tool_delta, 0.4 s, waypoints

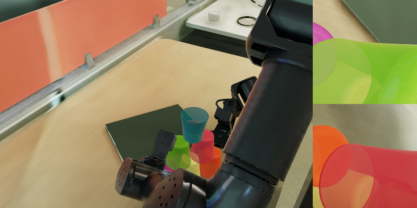R 178 747 688, -38 57 -72, -88 0 47, 94. L 40 746 641, 32 74 60, 89 -1 -46, 94. Camera 762, 0 58 81, 100 0 0

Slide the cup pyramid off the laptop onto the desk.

R500500490500500500501 L503499489500501500501
